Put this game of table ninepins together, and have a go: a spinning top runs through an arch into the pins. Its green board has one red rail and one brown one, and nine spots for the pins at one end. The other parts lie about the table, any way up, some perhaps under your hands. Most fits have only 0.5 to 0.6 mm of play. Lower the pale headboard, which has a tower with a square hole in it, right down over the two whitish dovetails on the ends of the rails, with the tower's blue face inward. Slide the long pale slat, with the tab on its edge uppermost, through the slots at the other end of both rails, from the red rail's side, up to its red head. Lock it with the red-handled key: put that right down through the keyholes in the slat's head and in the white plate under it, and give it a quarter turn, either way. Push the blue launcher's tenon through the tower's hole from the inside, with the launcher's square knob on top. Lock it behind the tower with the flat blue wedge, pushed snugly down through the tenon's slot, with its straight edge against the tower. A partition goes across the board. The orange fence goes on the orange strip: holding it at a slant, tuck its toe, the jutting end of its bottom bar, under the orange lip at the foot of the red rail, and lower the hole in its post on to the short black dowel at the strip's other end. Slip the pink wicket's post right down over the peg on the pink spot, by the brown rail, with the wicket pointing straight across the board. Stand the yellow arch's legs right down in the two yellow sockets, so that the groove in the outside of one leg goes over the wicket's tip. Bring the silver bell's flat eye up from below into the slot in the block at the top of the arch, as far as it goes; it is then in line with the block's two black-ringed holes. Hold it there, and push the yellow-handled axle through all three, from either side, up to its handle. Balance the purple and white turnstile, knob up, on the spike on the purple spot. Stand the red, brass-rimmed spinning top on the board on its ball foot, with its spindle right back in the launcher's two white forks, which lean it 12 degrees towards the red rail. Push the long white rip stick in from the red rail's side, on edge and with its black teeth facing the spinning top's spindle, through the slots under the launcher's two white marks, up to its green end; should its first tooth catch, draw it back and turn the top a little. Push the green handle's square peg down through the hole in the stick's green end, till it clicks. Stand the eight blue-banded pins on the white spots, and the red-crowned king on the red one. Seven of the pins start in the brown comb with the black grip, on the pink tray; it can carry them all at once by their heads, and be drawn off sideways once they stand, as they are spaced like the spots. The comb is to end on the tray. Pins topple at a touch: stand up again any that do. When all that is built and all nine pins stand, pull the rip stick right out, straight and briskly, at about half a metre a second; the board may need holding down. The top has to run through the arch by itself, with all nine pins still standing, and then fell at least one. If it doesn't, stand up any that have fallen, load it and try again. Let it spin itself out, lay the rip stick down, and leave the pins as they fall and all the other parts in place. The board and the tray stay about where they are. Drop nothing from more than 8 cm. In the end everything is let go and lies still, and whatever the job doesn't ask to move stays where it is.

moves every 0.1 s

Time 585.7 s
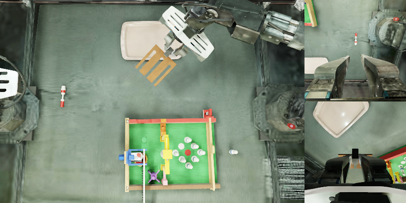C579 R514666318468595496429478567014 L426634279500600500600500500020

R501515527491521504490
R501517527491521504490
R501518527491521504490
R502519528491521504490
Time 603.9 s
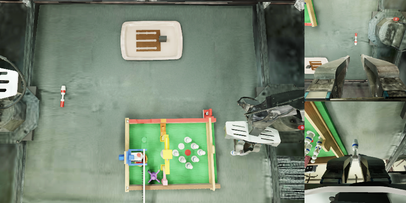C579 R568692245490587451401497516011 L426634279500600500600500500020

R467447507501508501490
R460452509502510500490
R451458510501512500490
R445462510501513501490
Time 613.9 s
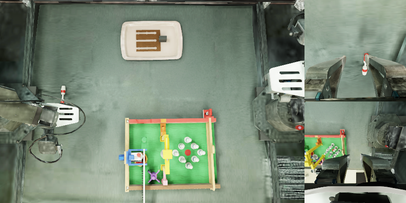C579 R573634278499600499400499497021 L433705279499599514600501498034

R500497504
R498497503
R497497502
R497497502
R498498502
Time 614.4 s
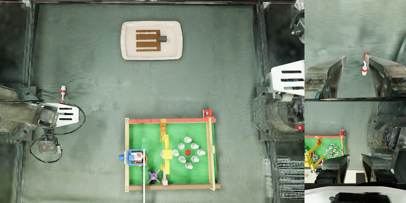C579 R573633278499600500400499497021 L433705279499599514600501498034

R498499502
R498500501
hold
hold
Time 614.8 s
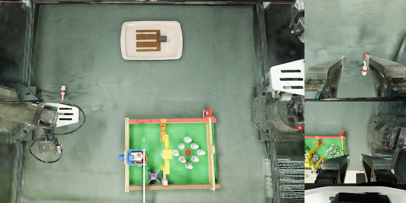C579 R573633279499600500400499497021 L433705279499599514600501498034

hold
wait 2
L495497508500500499500
L490494516500499498500
L485498521
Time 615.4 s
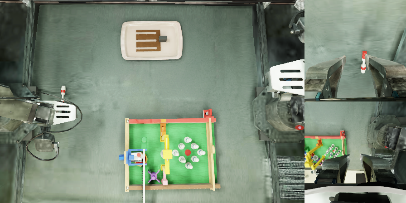C579 R573633279499600500400499497021 L431704281501599514600499498034

L483503522
L485512516500499502500
L490516510
L495513505500500502500
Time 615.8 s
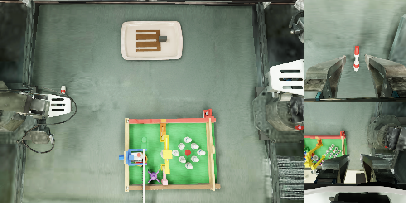C579 R573633279499600500400499498021 L426707286500599514600500499034

L497512503
L499512502
L499509502
L498505502
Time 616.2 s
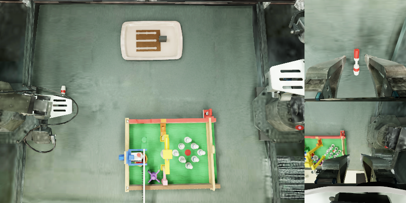C579 R573633279499600500400499498021 L426710286500599514600501498034

L498502502
L498502502
L499501502
L499501502
L499501502
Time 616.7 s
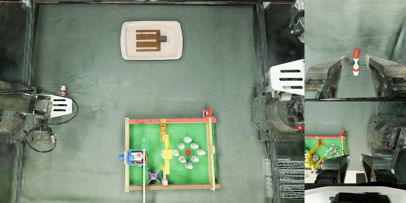C579 R573633279499600500400499498021 L426711286499599514600501498034

hold
L499504501
L499507501
L499508501
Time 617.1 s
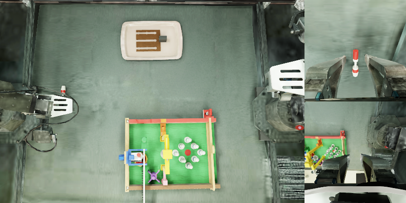C579 R573633279499600500400499498021 L426712287499599514600501499034

L500507501
L500508500
L501508500
L500506500
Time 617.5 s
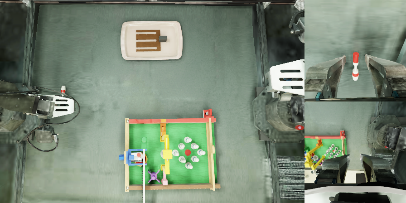C579 R573633279499600500400499498021 L426715287499599514600501499034

L500503500
hold
hold
hold
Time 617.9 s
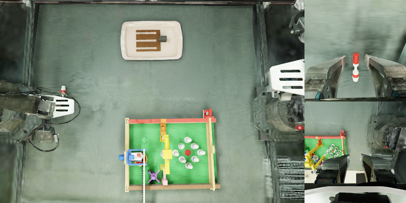C579 R573633279499600500400499498021 L426715287499599514600501499034

L500500500500501500465
L500500500500501500465
L500500500500501500479
L500500500500500500491
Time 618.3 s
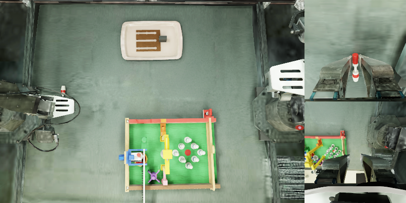C579 R573633279499600500400499498021 L426715287499599514600501499009

L500500500500500500491
L500500500500500500491
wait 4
L506482500500499498491
L511465500500498496491
L516464500500491496491
L519472500499484498491
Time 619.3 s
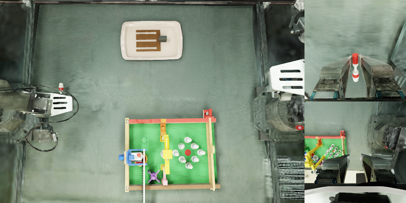C579 R573633279499600500400499498021 L428707287500599515600500505009

L521480501498479499491
L523484502498477499491
L524487502498477498491
L525488502499477498491
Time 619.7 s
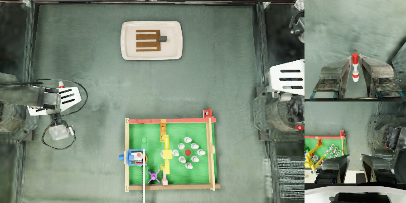C579 R573633279499600500400499498021 L433703288496599512595500532009

L525489502499477498491
L525490502499477498491
L525491503499477498491
L526492504499477498491
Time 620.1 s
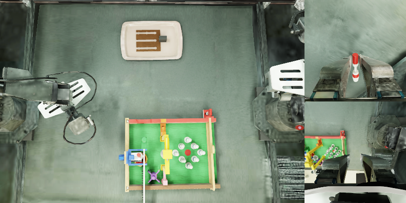C579 R573633279499600500400499498021 L440701290492599510582501558009

L526493505499477497491
L526494505500477497491
L526495505500477498491
L526496505500478498491
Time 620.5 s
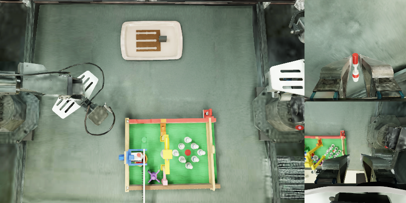C579 R573633279499600500400499498021 L446701292489599507562501578009

L527498506500477498491
L527498507500477498491
L527500507500477498491
L527501508500477497491
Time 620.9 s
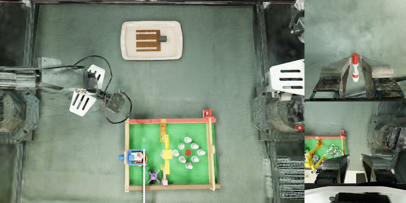C579 R573633279499600500400499498021 L452703294487599503537502593009

L526503509501478498491
L527504509501477498491
L525508508501479498491
L522509508501483497491
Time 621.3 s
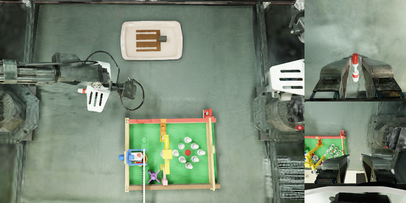C579 R573633279499600500400499498021 L458708297485599500511501599009

L520508507501486497491
L515506505501491497491
L510504502501496498491
L507503501
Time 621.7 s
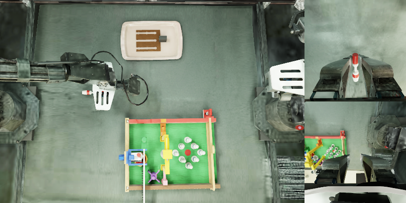C579 R573633279499600500400499498021 L460712298484599499501501600009

L506502501
L505502501
L503503500500499498491
L502503500
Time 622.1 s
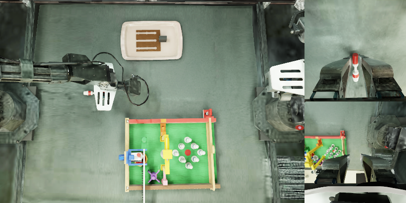C579 R573633279499600500400499498021 L460715298484599499501501600009

hold
L502497501
L503496501
L503496501
L503495501
L504495500
L503495501
L503496500
